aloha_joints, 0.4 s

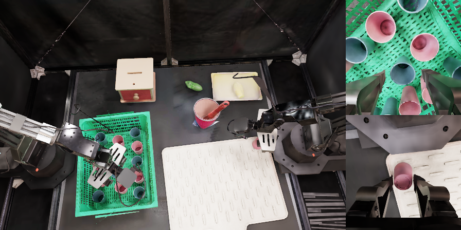R joints -7 -27 64 -1 54 0, 26 -322 51, 0 -1 -100, -99 12 0, 35. L joints -16 -9 45 1 49 17, -69 205 68, -2 -7 -100, -81 58 -2, 52. Camera -305 1 968, 45 0 -90, -5 -100 -2
[-0.272, -0.153, 0.788, 0.009, 0.849, 0.304, 0.99, -0.126, -0.476, 1.115, -0.024, 0.942, 0.008, 0.66]

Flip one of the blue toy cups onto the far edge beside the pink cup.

[-0.270, -0.068, 0.772, 0.011, 0.847, 0.303, 0.77, -0.128, -0.509, 1.127, -0.028, 0.941, 0.010, 0.86]
